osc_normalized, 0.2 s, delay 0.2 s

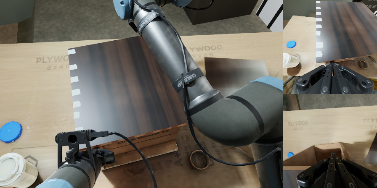R 744 -29 320, -1 15 -99, 5 -99 -15, 0. L 284 134 323, 53 -5 -85, 3 -100 7, 1. Camera 124 16 902, 51 -4 -86, -7 -100 0

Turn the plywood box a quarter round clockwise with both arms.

[-0.020, -0.025, 0.002, 0.010, 0.026, -0.023, 1.00, -0.004, 0.015, 0.000, 0.017, 0.006, -0.015, 0.99]
